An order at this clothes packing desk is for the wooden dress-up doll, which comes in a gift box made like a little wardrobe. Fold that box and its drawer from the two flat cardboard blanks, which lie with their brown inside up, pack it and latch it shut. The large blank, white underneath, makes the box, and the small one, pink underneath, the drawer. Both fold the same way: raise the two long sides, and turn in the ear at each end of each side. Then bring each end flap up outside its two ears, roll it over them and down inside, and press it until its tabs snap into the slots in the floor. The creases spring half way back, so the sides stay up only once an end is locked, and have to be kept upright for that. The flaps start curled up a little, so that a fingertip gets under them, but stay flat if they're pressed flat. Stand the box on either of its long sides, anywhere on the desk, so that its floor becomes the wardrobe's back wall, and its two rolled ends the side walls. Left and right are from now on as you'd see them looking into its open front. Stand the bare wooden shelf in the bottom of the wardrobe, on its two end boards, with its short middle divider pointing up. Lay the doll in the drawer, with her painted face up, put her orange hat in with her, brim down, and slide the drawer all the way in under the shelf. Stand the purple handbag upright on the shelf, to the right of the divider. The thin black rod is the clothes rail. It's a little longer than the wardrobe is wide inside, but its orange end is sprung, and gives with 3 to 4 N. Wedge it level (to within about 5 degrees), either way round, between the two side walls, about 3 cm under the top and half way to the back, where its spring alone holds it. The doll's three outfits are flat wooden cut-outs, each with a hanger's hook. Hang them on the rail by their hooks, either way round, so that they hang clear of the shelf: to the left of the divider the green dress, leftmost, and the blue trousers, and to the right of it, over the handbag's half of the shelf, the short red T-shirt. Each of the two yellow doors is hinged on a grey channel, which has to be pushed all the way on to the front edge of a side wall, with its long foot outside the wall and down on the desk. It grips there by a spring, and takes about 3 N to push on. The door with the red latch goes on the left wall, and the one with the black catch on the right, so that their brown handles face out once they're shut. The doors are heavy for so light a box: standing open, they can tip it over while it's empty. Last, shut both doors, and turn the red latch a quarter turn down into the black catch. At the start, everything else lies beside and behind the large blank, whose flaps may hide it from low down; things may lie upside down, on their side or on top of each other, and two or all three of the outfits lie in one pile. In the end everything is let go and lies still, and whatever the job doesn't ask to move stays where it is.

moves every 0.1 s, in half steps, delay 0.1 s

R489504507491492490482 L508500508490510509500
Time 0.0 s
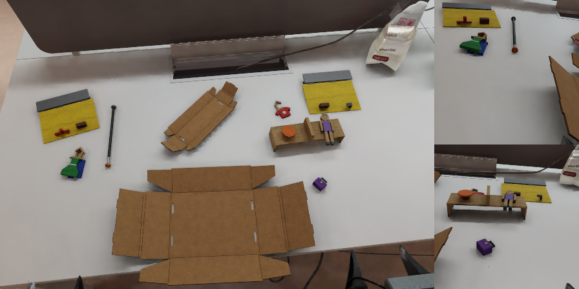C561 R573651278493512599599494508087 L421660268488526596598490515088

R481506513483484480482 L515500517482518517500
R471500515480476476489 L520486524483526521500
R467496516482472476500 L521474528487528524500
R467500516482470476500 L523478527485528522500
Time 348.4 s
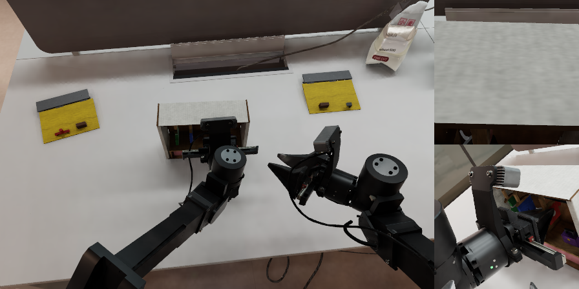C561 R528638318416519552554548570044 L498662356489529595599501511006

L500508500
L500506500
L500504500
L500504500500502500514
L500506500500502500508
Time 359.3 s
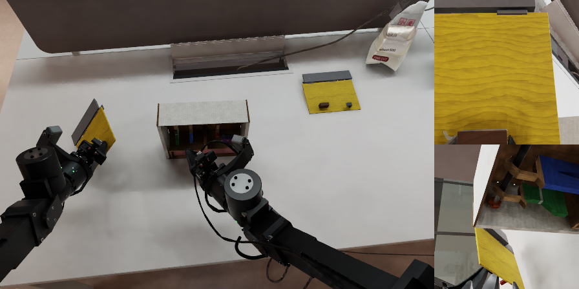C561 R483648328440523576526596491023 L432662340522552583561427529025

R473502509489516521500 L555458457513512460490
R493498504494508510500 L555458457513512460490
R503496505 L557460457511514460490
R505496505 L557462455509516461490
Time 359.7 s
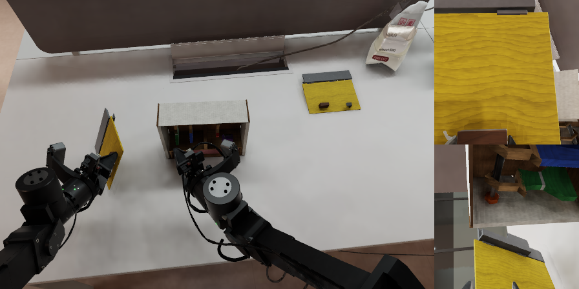C561 R477650328443522579515597483023 L442659331538541583542413524025

R504498501 L556464453507518461490
L558466451507520461490
L554470454506520466490
L548472459505518472490
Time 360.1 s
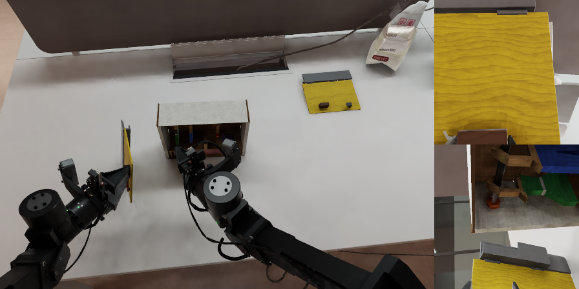C561 R478649329444522580514597482023 L452657322554530579522405521025

L539474468504514476490
L524476482506510484490
L521478485505508488490
L519480485505508488490
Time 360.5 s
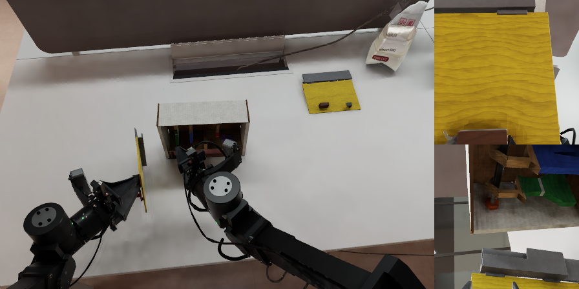C561 R478650329444523580514597482023 L458655316562523575511403520025

L522484482503510489490
L519482485506510490490
L517484487504508493490
L516486488504508493490
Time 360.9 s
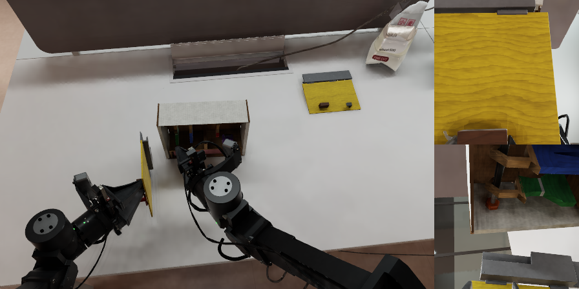C561 R478650329444523580514597482023 L461654313566519572506402521025

L517488487504508491490
L517488487504506491490
L513488493505506495490
L507488496506504499490
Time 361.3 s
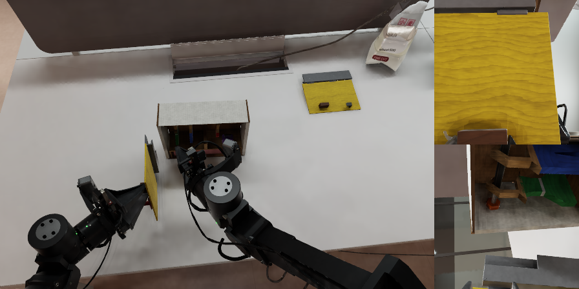C561 R478649329444522580514597482023 L464654311569516570502402521025

L504488499
L502488500
L502488500
L502488500
L502490500
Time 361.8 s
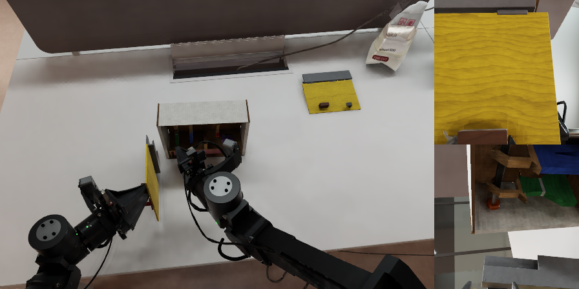C561 R478649329444522580514597482023 L464654311570516570501402520025

L502492500
L500494500
L500496500
L500496502
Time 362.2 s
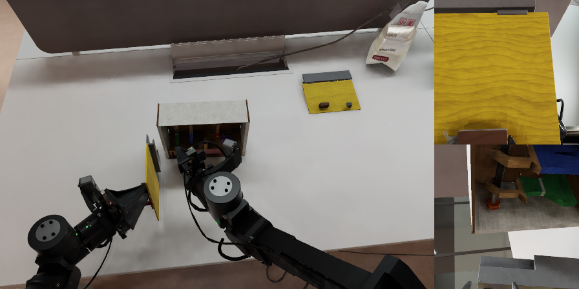C561 R478649329444522580514597482023 L464653311570515570501402519025

hold
hold
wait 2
R495498512507512502500 L503504503500504498490
R489498523514522507500 L505508505500506498490
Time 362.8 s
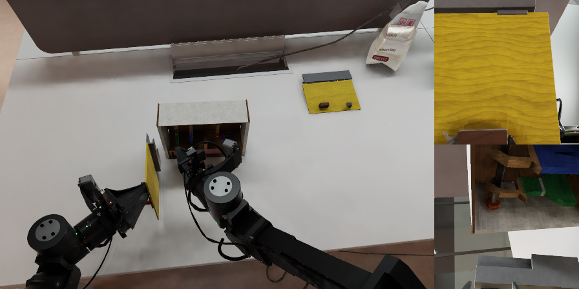C561 R478649329444522580514597482023 L464653311570514570502402519025

R487496532517530510500 L508512506500508498490
R490496533517532510500 L508514506500510498490
R492492535519532510500 L503508505500506498490
R490492535518532508500 L500506502
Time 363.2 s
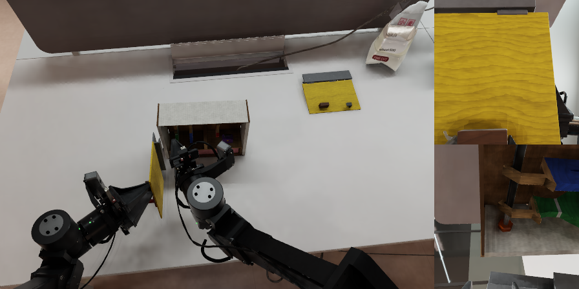C561 R475649334459511591506599491023 L466654312574513566502402518025

R490496535514524505500
R492498535509516502500 L500504500
R495500536504506501500 L500504500
R495504538 L500504500
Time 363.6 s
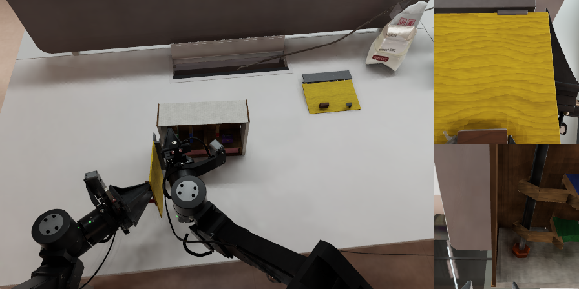C561 R473648340472502596501600498023 L466654312574513566502402517025

R493508539 L500504500
R489510538
R489510521
R494510508
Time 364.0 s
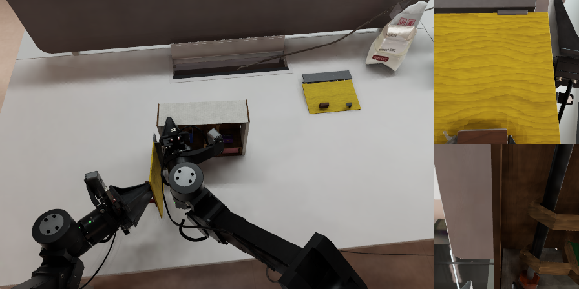C561 R472647347473502596501600499023 L466654312575513565501402518025

R497508503500498498477 L500500506
R497506503501498498477 L501500512
R497506503501498498491 L500500516
R499504502 L500502516
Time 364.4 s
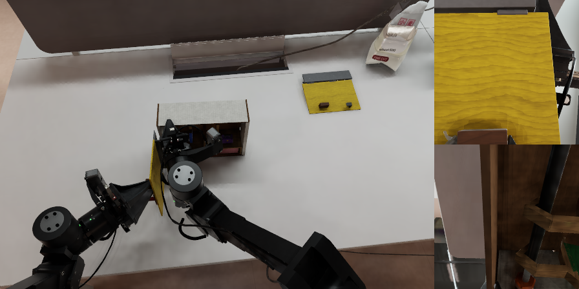C561 R471648347473502596502600498002 L466654314575512565501402517025

R499504502 L502504510
R499504502 L507504504
L511504501
L511504501
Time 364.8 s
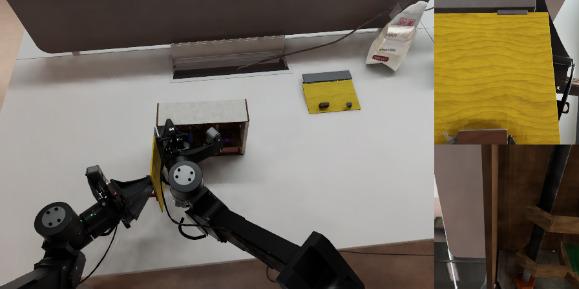C561 R471648348472501596502600499002 L466654315575512565501402517025

L509504502
L504502501
L503506503504500501490
L501512506511500501490
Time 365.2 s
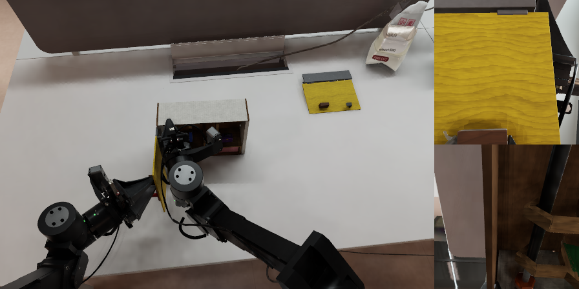C561 R471648348472501596502600499002 L467655316574512566501402517025

L502512508513500501490
L501510506515502501490
L500512506515502502490
L500512508515502502490
